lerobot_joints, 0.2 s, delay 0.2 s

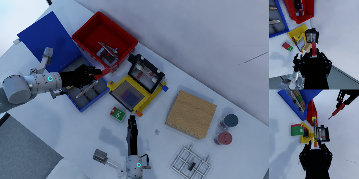R joints 80 51 -117 -108 3 16 -25, 500 -41 113, 76 61 -23, 31 -2 95, 31. L joints -35 34 19 -114 -140 -18 70, 541 133 246, 74 -42 -53, 56 -5 83, 20. Camera 383 -143 1030, 23 17 -96, 60 -80 0
{"right_j1.pos": 79.6, "right_j2.pos": 50.7, "right_j3.pos": -116.9, "right_j4.pos": -108.1, "right_j5.pos": 3.5, "right_j6.pos": 16.3, "right_j7.pos": -25.2, "right_grip.pos": 43, "left_j1.pos": -35.2, "left_j2.pos": 33.5, "left_j3.pos": 19.4, "left_j4.pos": -114.3, "left_j5.pos": -140.2, "left_j6.pos": -18.3, "left_j7.pos": 69.9, "left_grip.pos": 27}

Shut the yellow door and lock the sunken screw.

{"right_j1.pos": 84.5, "right_j2.pos": 56.0, "right_j3.pos": -116.2, "right_j4.pos": -108.3, "right_j5.pos": 9.2, "right_j6.pos": 9.8, "right_j7.pos": -15.4, "right_grip.pos": 44, "left_j1.pos": -35.2, "left_j2.pos": 33.5, "left_j3.pos": 19.4, "left_j4.pos": -114.3, "left_j5.pos": -140.2, "left_j6.pos": -18.3, "left_j7.pos": 69.9, "left_grip.pos": 0}
